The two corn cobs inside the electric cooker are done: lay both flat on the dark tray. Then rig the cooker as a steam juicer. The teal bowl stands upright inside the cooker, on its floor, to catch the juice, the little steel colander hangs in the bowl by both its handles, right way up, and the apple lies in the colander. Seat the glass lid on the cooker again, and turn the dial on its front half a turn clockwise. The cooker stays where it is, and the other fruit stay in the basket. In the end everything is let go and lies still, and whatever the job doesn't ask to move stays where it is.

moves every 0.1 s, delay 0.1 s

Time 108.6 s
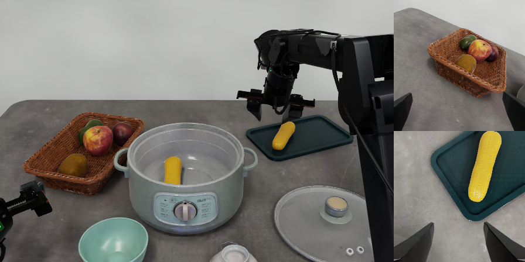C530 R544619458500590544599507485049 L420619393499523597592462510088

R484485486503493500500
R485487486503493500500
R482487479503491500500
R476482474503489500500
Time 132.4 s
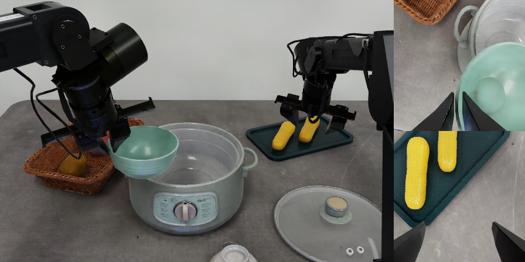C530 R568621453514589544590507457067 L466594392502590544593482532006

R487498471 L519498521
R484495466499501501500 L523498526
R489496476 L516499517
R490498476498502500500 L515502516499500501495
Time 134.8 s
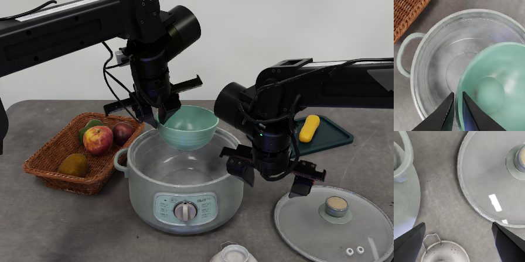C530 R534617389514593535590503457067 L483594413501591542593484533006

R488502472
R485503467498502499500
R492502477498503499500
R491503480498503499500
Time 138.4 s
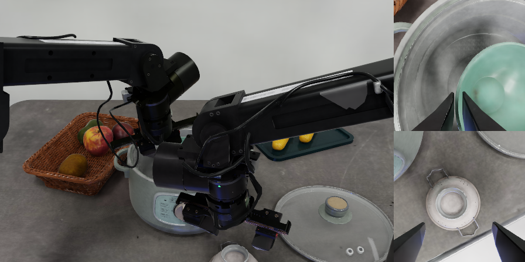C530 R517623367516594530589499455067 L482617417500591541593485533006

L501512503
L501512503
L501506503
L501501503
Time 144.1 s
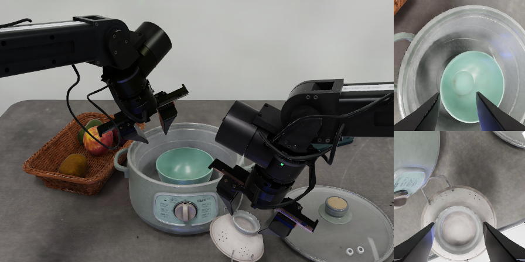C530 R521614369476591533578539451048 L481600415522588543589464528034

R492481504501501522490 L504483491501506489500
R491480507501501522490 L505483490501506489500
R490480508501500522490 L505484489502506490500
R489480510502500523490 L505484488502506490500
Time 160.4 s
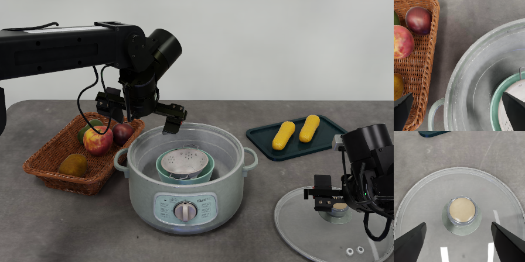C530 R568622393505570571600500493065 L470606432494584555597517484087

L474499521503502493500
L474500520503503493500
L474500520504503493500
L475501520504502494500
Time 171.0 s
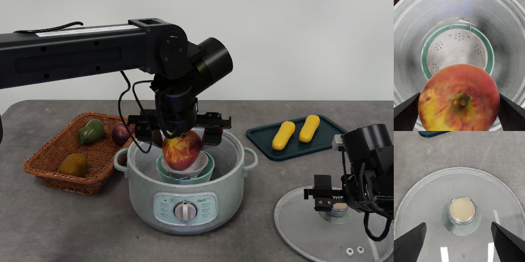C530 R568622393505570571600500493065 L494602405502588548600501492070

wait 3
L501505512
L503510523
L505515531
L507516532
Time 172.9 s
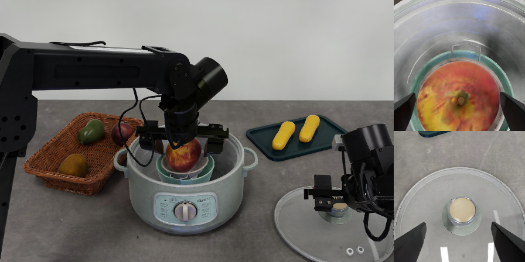C530 R568622393505570571600500493065 L494616420502587550600502494082

L502503498
L501502499
hold
L500487497
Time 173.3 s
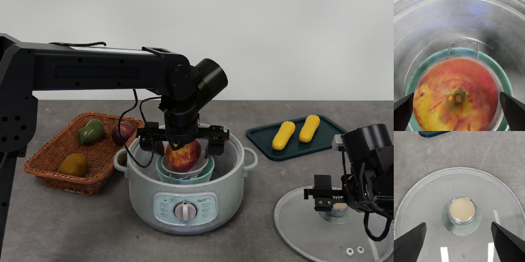C530 R568622393505570571600500493065 L495616420502587549600502493082

L500474495
L499467493
L497468492
L496480494
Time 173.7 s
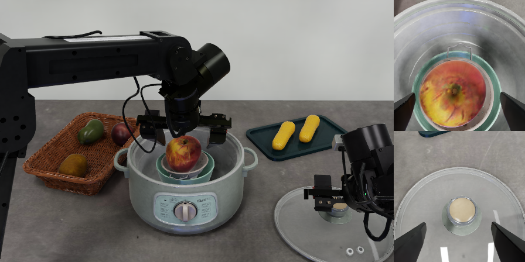C530 R568622393505570571600500493065 L495606418503587549600502491082

L497492497
L497497499
L499497500
L499497500
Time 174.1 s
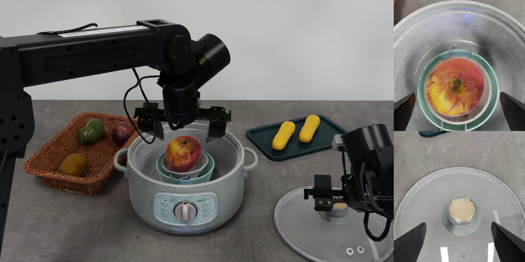C530 R568622393505570571600500493065 L495605418502588548600502491082

L499497500
L499497500
L499497500
hold
hold
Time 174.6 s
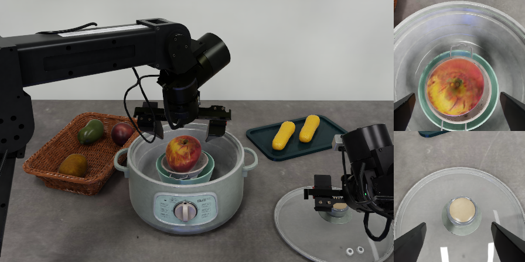C530 R568622393505570571600500493065 L495604418502587549600502492082

hold
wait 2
R502508503 L499493491504500499460
R504517506 L498486482508500499460
R503520511 L499487472511500498460
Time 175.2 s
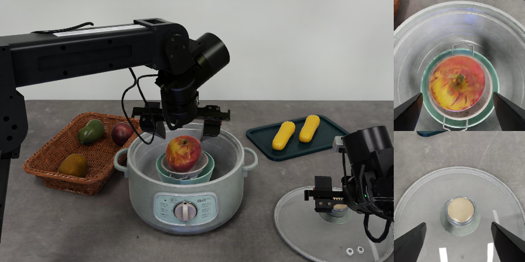C530 R570626393506570571600499492065 L494601414503585553600502491048

R502518515 L498494468512500498476
R501515516 L498498470512500498489
R500510513 L499503472512499497500
R499506511 L499509471513499497500
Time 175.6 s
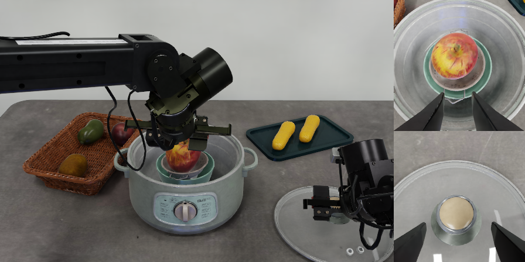C530 R571633398506571571600499492065 L494600401505576565599502490025

R499505509 L499513470512499498500
R499505508 L500516473513499497500
R499504507 L500519475513499497500
R499504507 L500520476513499496500
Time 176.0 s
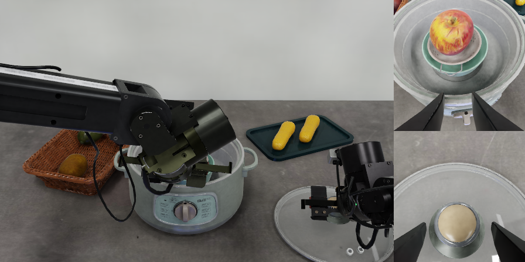C530 R571635401506570571600499493065 L494607388506564576599504489025

R499503504501500500460 L501523480513500496500
R499501502501500500460 L502527483513500496500
R499500501500500500460 L503526486512500496500
R500499501500500500460 L503524490510499497500
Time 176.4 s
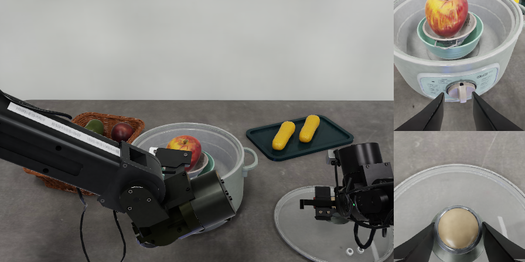C530 R571636402506570571600499493045 L494618380509551586599503488025

R500500500500500500460 L503522494509499497500
R500500500500500500460 L501513497505500498500
L501504500
R500492500
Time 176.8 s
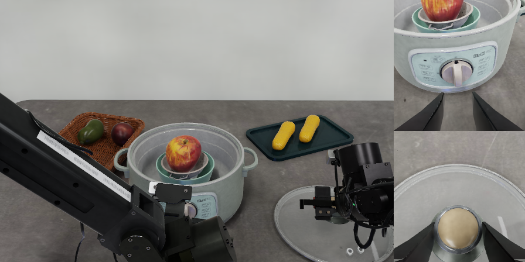C530 R571636402506570571600499493045 L495623378510544589599501488025

R500484500
R500478501 L498501500
R499474505 L498501501
R498473508505500501490 L498501500
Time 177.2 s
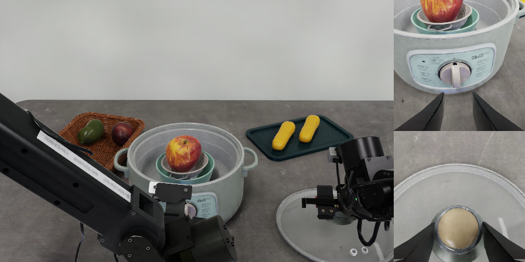C530 R571633399506574568600498493045 L495623378510544589599501488025

R499475509505500501490
R499478508505500501490
R499480508505500501490
R499480508505500501490
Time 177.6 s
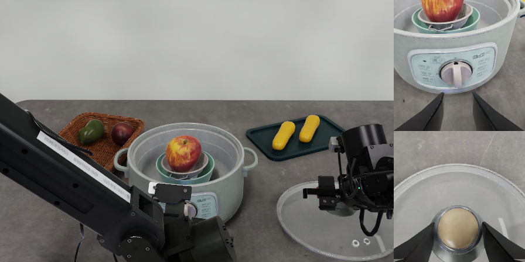C530 R571628400506574568600499493045 L495623378510544589599501488025

R499480509506500501490
R500479509506500500490
R500481509505501500490
R500484509506501500490
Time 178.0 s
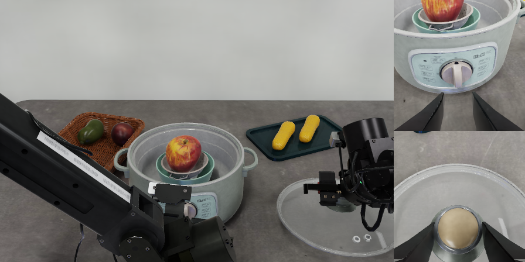C530 R571626400505574567600499494045 L495623378510544589599502488025

R500486508506501500490
R501487508506501500490
R501488508505501500490
R501487508505501500490
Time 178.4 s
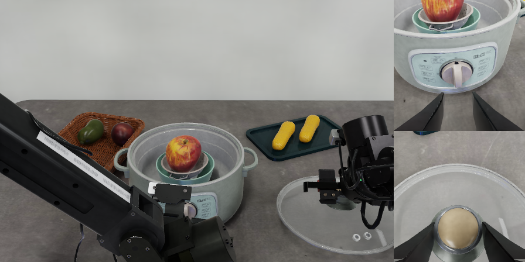C530 R570625400505573568600499494045 L495623378510544589599502488025

R501488508505501500490
R501492506504500500490
R500496503
R500498501
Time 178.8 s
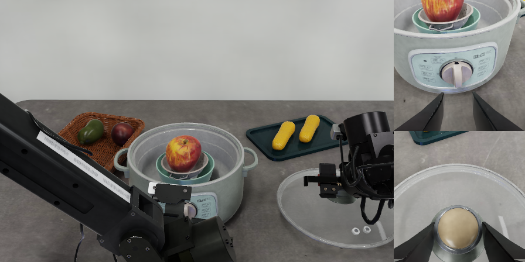C530 R571623402506570571600499493045 L495623378510544589599502488025

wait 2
R502486498
R504473496
R496458497
R486451498500500500490
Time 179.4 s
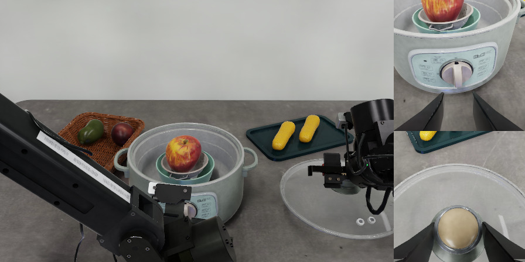C530 R571612402506569572600499493045 L495623378510544589599502488025

R470456502
R461465505
R463479505498503500490
R470486505499504499490
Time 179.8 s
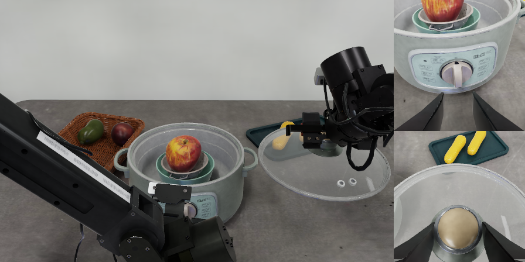C530 R555596404502569573600501497045 L495623378510544589599502488025

R475489505499504498490
R485492504500504498490
R484493505500504498490
R479493506500504497490
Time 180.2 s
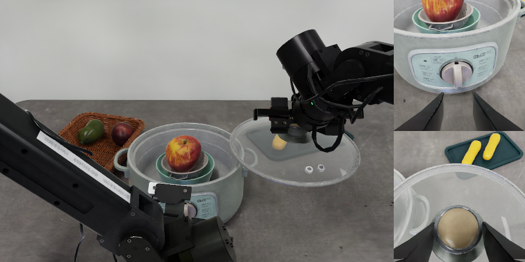C530 R545592407503569572600500496045 L495623378510544589599502488025

R472492508500503498490
R482495505500503498490
R484497506501504497490
R480497507501504495490
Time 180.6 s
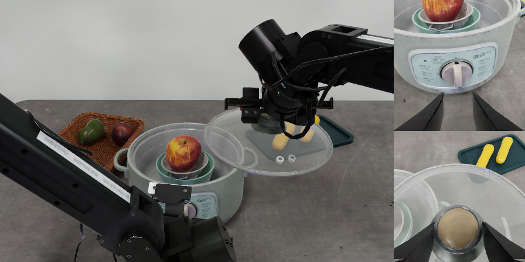C530 R533589409502569572600501496045 L495623378510544589599502488025

R473496509501503496490
R483497506501503497490
R484499507501504496490
R480500509501504495490
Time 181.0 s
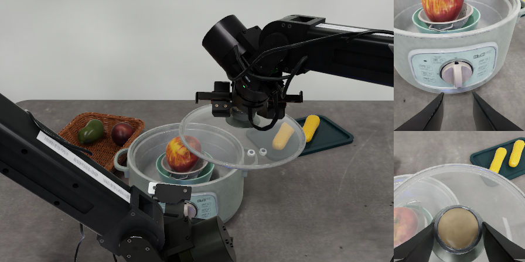C530 R521587412502569573600502496045 L495623378510544589599502488025

R473501510501503496490
R484501506501503496490
R485504507501504495490
R481506509502504494490
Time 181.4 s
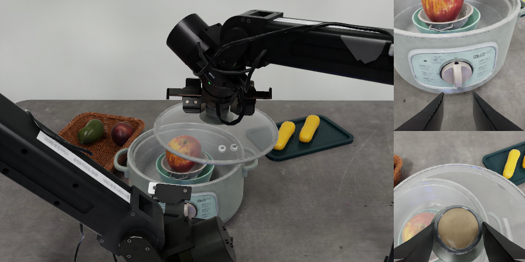C530 R509587416502569573600502496045 L495623378510544589599502488025

R474509510502503495490
R484507506501503495490
R491511507502503495490
R494516507502503495490
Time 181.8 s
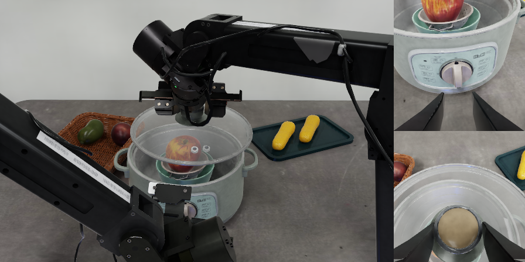C530 R498590418502569573600502496045 L495623378510544589599502488025

R492518507502503495490
R497517504502503496490
R503515502502503496490
R507513501502503495490
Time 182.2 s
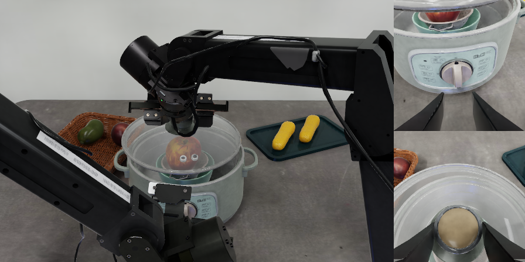C530 R494597420502569573600502496045 L495623378510544589599502488025

R509510501502503495490
R509509499501503495490
R509509498501503495490
R509509496500503495490
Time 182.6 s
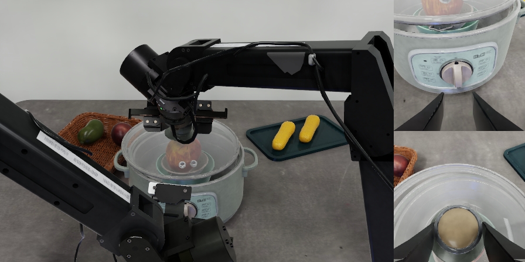C530 R493600420502569573600502495045 L495623378510544589599502488025

R508507497500503495490
R509508498499502495490
R509510498497502495490
R509510498497502495490
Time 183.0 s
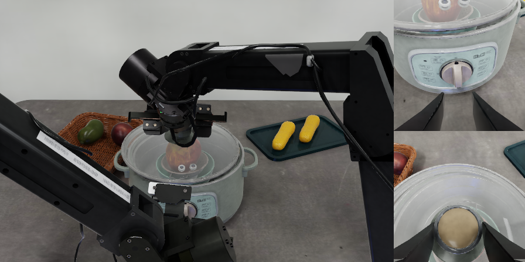C530 R493601419502570572600502495045 L495623378510544589599502488025

R509508499498502495490
R509508498498502495490
R509508498498501495490
R509508497498501495490
R508508497498501495490
R508508497498501495490
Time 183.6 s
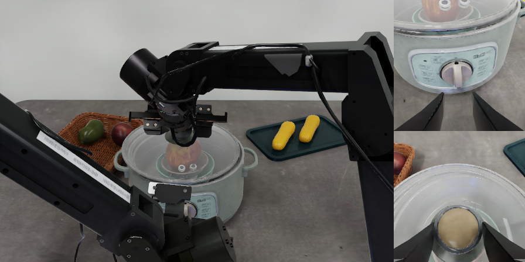C530 R494601420503570572600502494045 L495623378510544589599502488025

R506507497498501496490
R504507497498500497490
R501506497
R499504496
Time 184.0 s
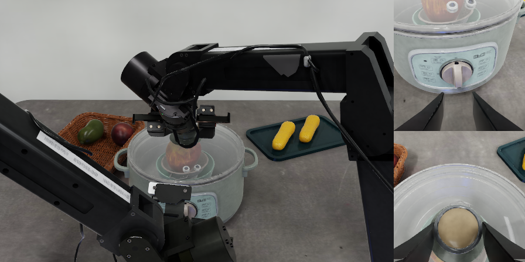C530 R496603420507570571600499492045 L495623378510544589599502488025

R499501496
R499501497
R499501497
R500501497
R500501498
R499501498
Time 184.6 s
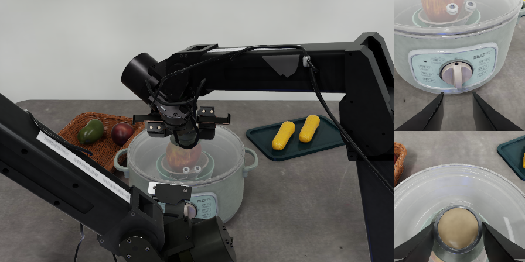C530 R496603420507570571600499492045 L495623378510544589599502488025

R499501498499499499523 L501503506505500499500
R500501498499499500523 L502506512509500498500
R499500500500500501518 L504505515511499498500
R500497507502502503500 L505503515510500498500
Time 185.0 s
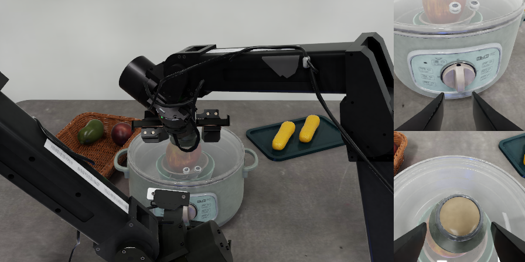C530 R496604417506572569600496495066 L495625382510536593599502489025

R500497507502503502500 L505502514509500498500
R500498505502502502500 L505501512508500498500
R500492499 L503500507505500499483
R500485495 L502499504502500499483
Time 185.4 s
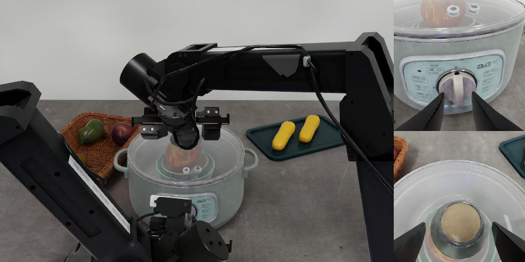C530 R495603419506571570600498494066 L496626386510527596599501489015

R500479491 L501499502501500500493
R501480491
R501484492
R501488493
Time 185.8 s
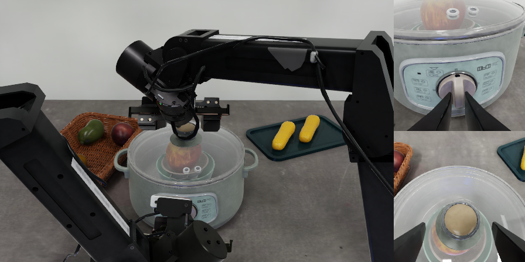C530 R495595416505571570600499494066 L496626386510526596599502489011

R501490494
R501492495
R501492496
R501493496
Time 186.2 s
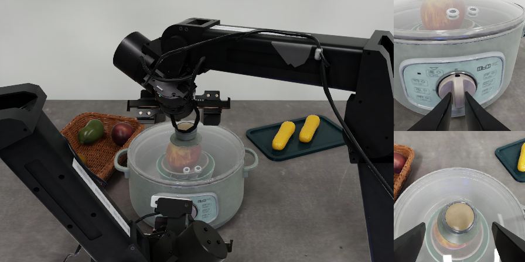C530 R495592414506571570600499493066 L496626386510526596599502489011

R501493496
R500494497
R500497498 L501500500503507521500
L501500499506512542500
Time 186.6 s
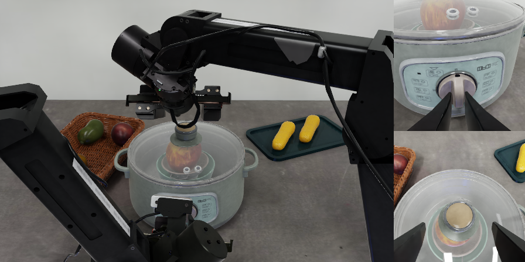C530 R495590413505571571600499493066 L496626386511526596599510487011

L501500499508515555500
L500500499509516559500
L500500499509517560500
L501500499509517560500
